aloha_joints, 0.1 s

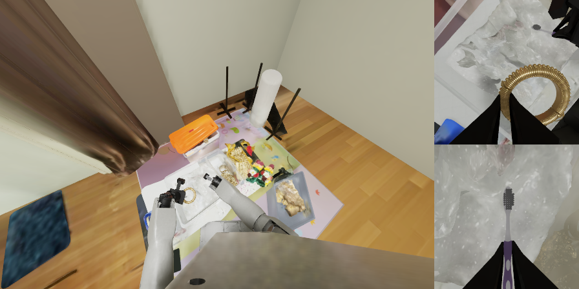R joints -8 3 42 57 20 -48 16, 431 119 52, 23 15 -96, 82 -56 11, 12. L joints -28 5 13 -107 -31 48 46, 332 325 199, 36 -12 -93, -31 -95 0, 13. Torso joints -345. Base. Camera 160 62 1035, 55 3 -83, -1 -100 -4
[-0.492, 0.093, 0.235, -1.875, -0.549, 0.831, 0.803, 0.14, -0.137, 0.046, 0.740, 1.000, 0.357, -0.830, 0.274, 0.13, -0.345, 0.000, 0.000, 0.000]

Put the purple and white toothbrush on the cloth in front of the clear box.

[-0.492, 0.093, 0.235, -1.875, -0.549, 0.831, 0.803, 0.00, -0.137, 0.046, 0.740, 0.999, 0.359, -0.830, 0.273, 0.00, -0.345, 0.000, 0.000, 0.000]
